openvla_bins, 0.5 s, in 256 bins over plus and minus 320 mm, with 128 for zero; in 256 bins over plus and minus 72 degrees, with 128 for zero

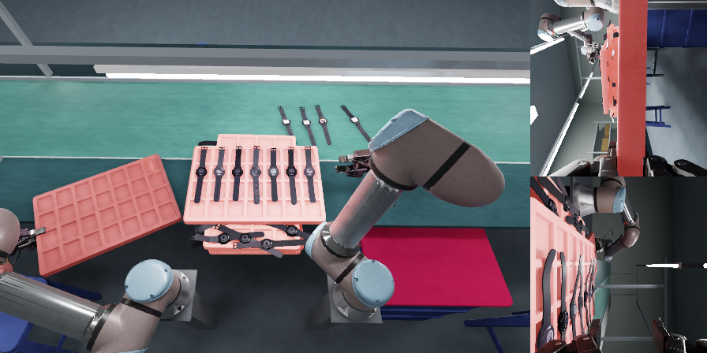R 254 -43 1003, -100 0 0, 0 -53 -85, 56. L -820 208 1090, 90 -37 24, -1 53 85, 23. Camera 1056, 1 -53 -85

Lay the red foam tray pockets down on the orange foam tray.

128 128 128 128 128 128 162 128 126 125 128 128 128 0
